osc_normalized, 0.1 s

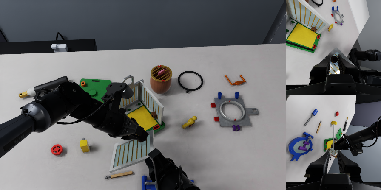R 182 -20 182, 72 38 -59, 44 40 80, 25. L 289 6 136, -3 -70 -71, -54 -59 60, 20. Camera -8 16 719, 59 -4 -81, -6 -100 0

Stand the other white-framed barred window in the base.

[0.020, 0.011, -0.015, 0.000, 0.000, 0.000, 0.50, 0.000, 0.000, 0.000, 0.000, 0.000, 0.000, 1.00]
